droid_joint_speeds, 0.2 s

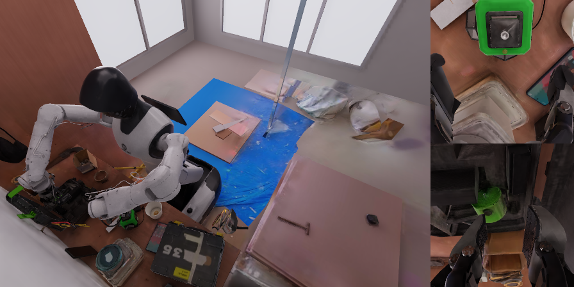R joints -139 63 120 -81 -12 -48 40, 498 -285 161, 7 -10 -99, 100 5 7, 37. L joints -35 -58 39 -101 35 -57 -15, 365 110 183, -16 -21 -96, -80 60 0, 91. Camera 473 769 1278, -55 -34 -76, -53 85 0

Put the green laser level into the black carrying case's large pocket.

[0.00, 0.00, 0.00, 0.00, 0.00, 0.00, 0.00, 0.69, 0.17, -0.13, 0.07, -0.11, -0.07, 0.37, -0.14, 0.50]
